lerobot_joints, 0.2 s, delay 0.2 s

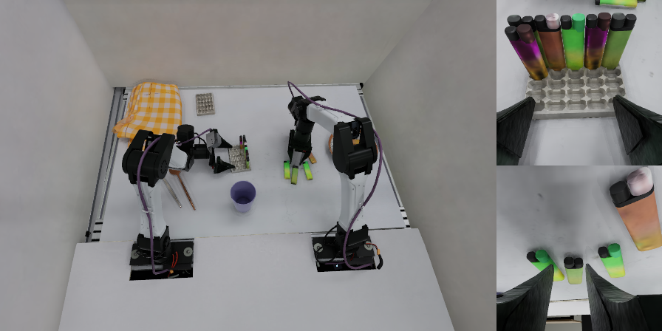R joints 15 126 96 -68 -4 28, 333 -181 25, -16 5 -99, -22 -98 -1, 33. L joints -12 122 48 45 70 28, 362 74 27, 10 -98 -17, -99 -10 0, 90. Camera -153 38 917, 47 -3 -88, -4 -100 2
{"right_j1.pos": 15.3, "right_j2.pos": 125.6, "right_j3.pos": 96.3, "right_j4.pos": -68.1, "right_j5.pos": -4.3, "right_j6.pos": 28.0, "right_grip.pos": 35, "left_j1.pos": -11.9, "left_j2.pos": 121.9, "left_j3.pos": 48.5, "left_j4.pos": 44.9, "left_j5.pos": 70.3, "left_j6.pos": 27.8, "left_grip.pos": 94}

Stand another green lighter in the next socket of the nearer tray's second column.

{"right_j1.pos": 15.2, "right_j2.pos": 126.3, "right_j3.pos": 94.6, "right_j4.pos": -66.5, "right_j5.pos": -4.2, "right_j6.pos": 27.5, "right_grip.pos": 38, "left_j1.pos": -12.2, "left_j2.pos": 122.0, "left_j3.pos": 48.6, "left_j4.pos": 41.6, "left_j5.pos": 69.0, "left_j6.pos": 29.5, "left_grip.pos": 93}
